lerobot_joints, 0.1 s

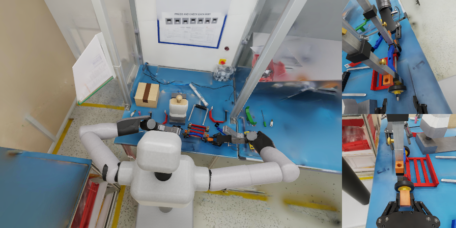R joints -42 103 -1 -92 66 -31 57, 324 -274 29, 12 85 -52, 99 -15 -2, 22. L joints -70 46 93 -116 -31 24 -25, 345 -67 40, 15 -73 -67, -91 17 -38, 61. Camera -199 -34 1173, 52 3 -85, 7 -100 1
{"right_j1.pos": -41.8, "right_j2.pos": 102.8, "right_j3.pos": -1.0, "right_j4.pos": -91.8, "right_j5.pos": 66.5, "right_j6.pos": -30.8, "right_j7.pos": 57.0, "right_grip.pos": 31, "left_j1.pos": -70.1, "left_j2.pos": 45.5, "left_j3.pos": 92.6, "left_j4.pos": -116.2, "left_j5.pos": -30.7, "left_j6.pos": 23.6, "left_j7.pos": -24.9, "left_grip.pos": 87}

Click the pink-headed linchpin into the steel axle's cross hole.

{"right_j1.pos": -41.8, "right_j2.pos": 102.8, "right_j3.pos": -1.0, "right_j4.pos": -91.8, "right_j5.pos": 66.5, "right_j6.pos": -30.8, "right_j7.pos": 57.0, "right_grip.pos": 0, "left_j1.pos": -75.8, "left_j2.pos": 48.7, "left_j3.pos": 93.7, "left_j4.pos": -117.0, "left_j5.pos": -26.1, "left_j6.pos": 23.2, "left_j7.pos": -32.7, "left_grip.pos": 84}
